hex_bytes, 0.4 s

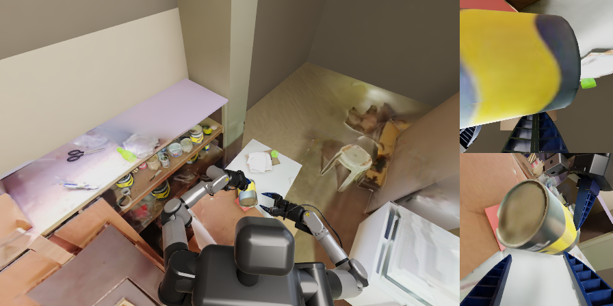R 226 1085 534, -76 37 53, 9 -75 65, 68. L 152 1049 633, 67 68 30, -33 -9 94, 0. Camera 1169, 2 77 63, 100 -3 0

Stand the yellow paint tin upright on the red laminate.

7297C594769A8AD6655CF800800800800800800FFF
